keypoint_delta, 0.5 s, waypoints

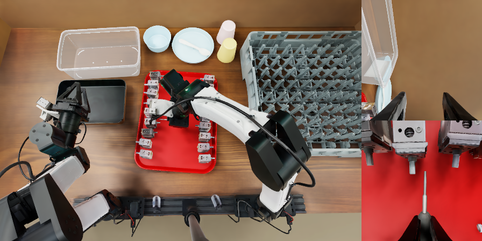R -30 717 237, -31 95 0, 6 2 100, 10. L -312 578 290, 10 1 99, -2 -100 1, 34. Camera 787, 0 95 31, 100 0 0

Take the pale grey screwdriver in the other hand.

R497495515498499518499498497 L500500500500496500500505500
